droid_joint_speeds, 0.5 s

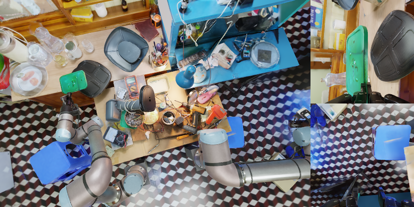R joints -7 -102 93 -89 -78 -85, 133 -716 400, 20 -16 -97, 20 97 -12, 37. L joints 109 -69 113 -196 -110 -83, 647 530 268, 90 -5 -43, -44 -5 -90, 4. Camera 258 53 1395, 17 -4 -98, -25 -97 0

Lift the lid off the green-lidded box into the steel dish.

[0.00, 0.00, 0.00, 0.00, 0.00, 0.00, 0.56, 0.26, 0.57, -0.59, 0.09, -0.25, 0.20, 1.00]
